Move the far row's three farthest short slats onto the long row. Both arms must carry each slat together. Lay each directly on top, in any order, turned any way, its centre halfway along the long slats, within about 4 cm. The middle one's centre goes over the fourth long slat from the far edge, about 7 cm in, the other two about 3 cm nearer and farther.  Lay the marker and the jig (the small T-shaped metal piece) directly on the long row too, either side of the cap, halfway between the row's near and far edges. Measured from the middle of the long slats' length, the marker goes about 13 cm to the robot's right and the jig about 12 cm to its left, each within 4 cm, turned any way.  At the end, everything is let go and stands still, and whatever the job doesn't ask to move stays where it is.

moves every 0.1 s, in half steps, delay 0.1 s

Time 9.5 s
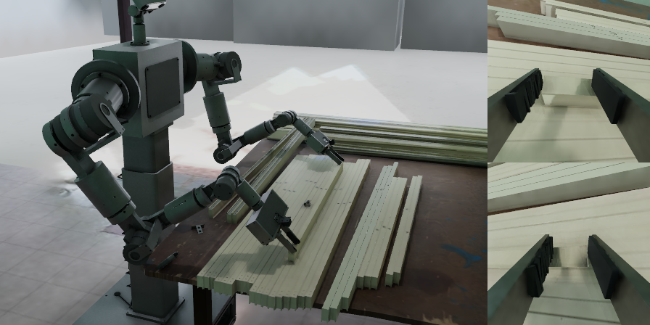C520 R542707619565576494466523409034e426695623 L611707810573558463465484408050e487703850

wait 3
R497496492 L503496508
R493492481 L509492518
R498474482500500500509 L514470516500500500509
R506456487502500499509 L519454510500500500509
R545468490504506494510 L554470495497498499506
R577488489505510492507 L586492484494498502500
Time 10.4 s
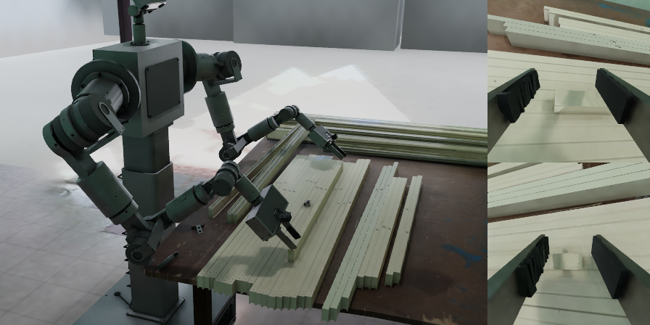C520 R544702615566575495465524409044e430694621 L615701812572558462465483408059e494701851

R592498490507512491509 L601500478492498503505
R600502489507512489507 L607500478494496502505
R603502490507512491509 L607502478494496502505
R603502490509514490508 L607502478492496503500
R603502490509514488510 L607502478493496505505
